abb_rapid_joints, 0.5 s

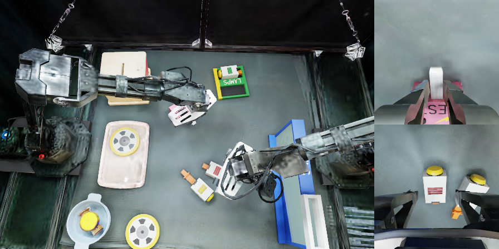R joints 13 11 21 -8 49 -136, -72 -68 61, 7 16 -98, -91 43 1, 57. L joints 10 28 -2 12 68 -122, 109 34 44, 17 9 -98, -59 81 -2, 16. Camera -201 28 784, 36 2 -93, 4 -100 -1
T_ROB_R: MoveAbsJ [12.8,11.1,20.7,-7.6,49.4,-136.1], vmax, fine, tool0;
T_ROB_R: g_MoveTo 56.8;
T_ROB_L: MoveAbsJ [10.1,27.6,-1.8,11.5,68.0,-121.8], vmax, fine, tool0;
T_ROB_L: g_MoveTo 15.9;

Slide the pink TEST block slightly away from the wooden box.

T_ROB_R: MoveAbsJ [12.6,15.4,22.7,-8.5,43.0,-134.9], vmax, fine, tool0;
T_ROB_R: g_MoveTo 57.1;
T_ROB_L: MoveAbsJ [8.0,28.3,-2.5,10.3,68.2,-121.8], vmax, fine, tool0;
T_ROB_L: g_MoveTo 0.0;
